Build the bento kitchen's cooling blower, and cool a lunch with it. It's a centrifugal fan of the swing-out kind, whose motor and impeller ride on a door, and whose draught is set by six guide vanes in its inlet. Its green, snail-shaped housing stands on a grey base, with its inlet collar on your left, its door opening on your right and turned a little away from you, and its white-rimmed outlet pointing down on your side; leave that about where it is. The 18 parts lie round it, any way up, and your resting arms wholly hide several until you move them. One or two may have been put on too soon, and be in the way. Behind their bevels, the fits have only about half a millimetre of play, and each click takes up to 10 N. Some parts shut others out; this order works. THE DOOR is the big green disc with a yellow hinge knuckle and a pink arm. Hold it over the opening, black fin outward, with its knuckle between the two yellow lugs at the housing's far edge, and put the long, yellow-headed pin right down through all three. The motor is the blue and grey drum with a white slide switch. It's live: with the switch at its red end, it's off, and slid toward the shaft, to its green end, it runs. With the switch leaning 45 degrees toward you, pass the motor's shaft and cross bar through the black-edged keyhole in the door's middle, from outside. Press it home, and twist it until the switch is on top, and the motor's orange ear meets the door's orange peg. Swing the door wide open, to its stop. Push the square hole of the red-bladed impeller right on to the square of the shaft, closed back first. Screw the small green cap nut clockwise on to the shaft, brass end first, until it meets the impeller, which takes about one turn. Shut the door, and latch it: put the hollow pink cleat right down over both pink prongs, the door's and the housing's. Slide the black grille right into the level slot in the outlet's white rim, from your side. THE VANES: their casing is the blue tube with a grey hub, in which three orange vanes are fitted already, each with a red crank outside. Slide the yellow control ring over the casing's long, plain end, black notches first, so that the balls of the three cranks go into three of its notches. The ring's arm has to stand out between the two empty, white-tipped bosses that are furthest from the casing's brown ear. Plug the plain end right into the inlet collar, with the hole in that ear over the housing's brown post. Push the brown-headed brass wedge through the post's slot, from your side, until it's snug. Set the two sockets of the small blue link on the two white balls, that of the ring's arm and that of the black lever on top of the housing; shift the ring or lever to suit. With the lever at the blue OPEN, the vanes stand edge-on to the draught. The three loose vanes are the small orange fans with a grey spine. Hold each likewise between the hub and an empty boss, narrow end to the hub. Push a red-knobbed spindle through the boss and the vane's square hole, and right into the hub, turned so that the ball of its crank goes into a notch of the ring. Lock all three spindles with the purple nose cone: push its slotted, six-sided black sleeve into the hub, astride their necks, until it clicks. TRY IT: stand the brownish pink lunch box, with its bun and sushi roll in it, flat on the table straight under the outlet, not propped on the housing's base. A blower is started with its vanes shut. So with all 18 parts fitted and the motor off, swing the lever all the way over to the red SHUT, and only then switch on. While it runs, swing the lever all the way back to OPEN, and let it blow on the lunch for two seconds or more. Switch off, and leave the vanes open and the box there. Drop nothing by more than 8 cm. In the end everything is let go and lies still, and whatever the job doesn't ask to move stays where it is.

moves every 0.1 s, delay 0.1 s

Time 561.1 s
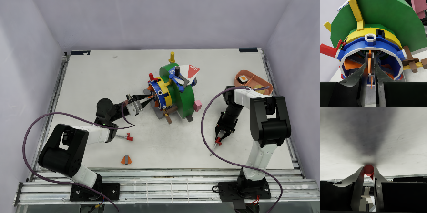C559 R562739352482594472586500448015 L489690381591490540539549422011

R500499499500500500486 L504500501
R500499499499500500486 L504500502
R500495498 L503500502
R500491498 L503499502
R500488497 L502499502
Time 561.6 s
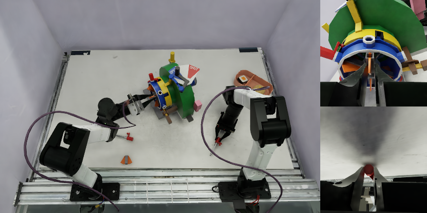C559 R562739352482594472586500448016 L491690382592490539539549422011

R500488497 L502499502
R500485499 L502499502
R500483501 L502500502
R500481503 L502500502
R500481505 L502499502
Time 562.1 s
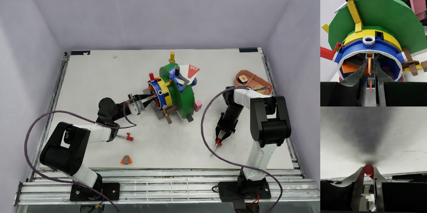C559 R562738351483593469586499448016 L491690382592490539539549422011

R500483506503500500490 L501499502
R500485504503500500490 L501499502
R500486504503500500490
R500487504
R500487504
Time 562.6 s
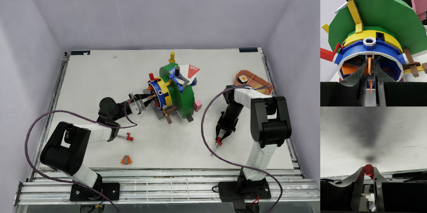C559 R562737351483594469586499448016 L492690382591490540539549422011

R500489504
R500493502
R500497500
hold
hold
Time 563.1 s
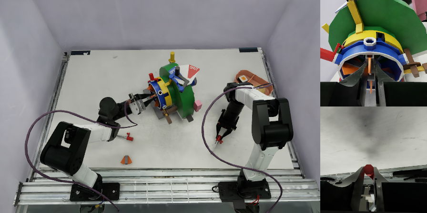C559 R561734352482594472586500448016 L492690382591490540539549422011

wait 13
R496494504506496501490 L501500501
R491487506512493503490 L503500501
R488473502514495505490 L503500502
R486462497514497508490 L503500502
R487456489511500511490 L503500502
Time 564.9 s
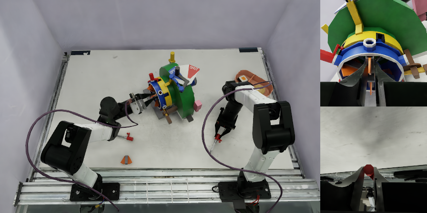C559 R559729353482596479587506451016 L492690383591490539539549422011

R490469485504500509490 L502500501
R490470480501502509490 L502500501
R490468478500503510490 L502500502
R488461476502504512490 L502500502
R490466480502504511490 L502500502
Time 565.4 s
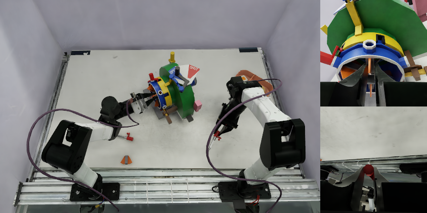C559 R555716350472596490586520452016 L493690383591490539539549422011

R490465480502505511490 L502500501
R489465480502506512490 L502500501
R488459479504506513490 L503500501
R490466483504505511490 L502500501
R489464484507504511490
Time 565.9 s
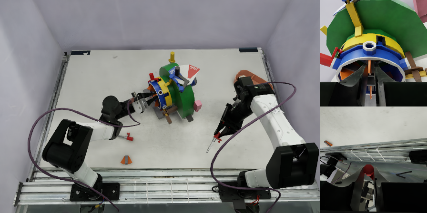C559 R552702343462592498580533450016 L494690384591490539539549422011

R487464484508503512490
R486459482510503513490
R484453482516501514490
R483451483520499513490
R486465489515498511490
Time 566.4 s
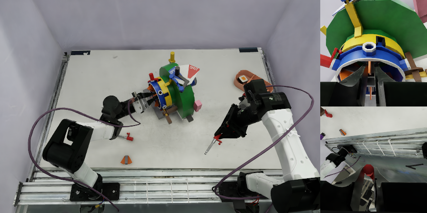C559 R549688337451586513574549454016 L495690384591490539539549422011

R486469495516496509490
R486472500518494507490
R484471507523492505490
R484468513529491505490
R484467521532491504490
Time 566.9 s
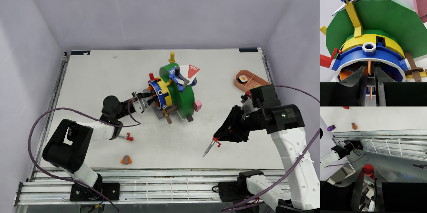C559 R545678332444579526573561469016 L495690384591490540539549422011

R485469528533492502490
R484470534534492500490
R484470539535492499490
R483468543537493499490
R482465545539493499490
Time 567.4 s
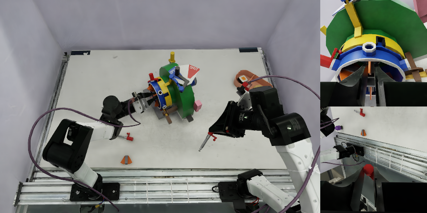C559 R540670336440568542574568497016 L495690384591490540539549422011

R480462547540494499490
R478461548541495499490
R476460549541496498490
R474461550541497498490
R472462551540499498490
